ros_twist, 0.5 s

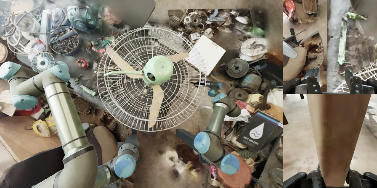R 654 -444 -577, 33 72 -61, 89 -45 -5, 42. L 441 650 209, -16 -27 -95, 86 -51 0, 52. Camera 340 212 1006, 10 -1 -99, -2 -100 1

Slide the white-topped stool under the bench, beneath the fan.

right_twist: {linear: {x: -0.018, y: 0.009, z: 0.001}, angular: {x: 0.00, y: -0.01, z: -0.03}}
right_gripper: {position: 0.002}
left_twist: {linear: {x: -0.019, y: -0.002, z: 0.036}, angular: {x: 0.00, y: 0.00, z: 0.00}}
left_gripper: {position: 0.052}
